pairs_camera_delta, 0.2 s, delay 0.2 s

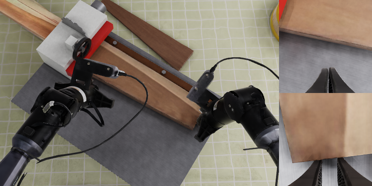R 170 76 845, -18 26 95, 60 -73 32, 14. L -117 -6 810, 18 -14 97, 95 29 -13, 0. Camera 934, 0 -36 -93

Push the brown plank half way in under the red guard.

R: position x=-52 y=-41 z=+9 rotation rx=+2.6 ry=-1.3 rz=+1.7 grip=-1 | L: position x=-58 y=+46 z=-29 rotation rx=+3.1 ry=-0.1 rz=+0.2
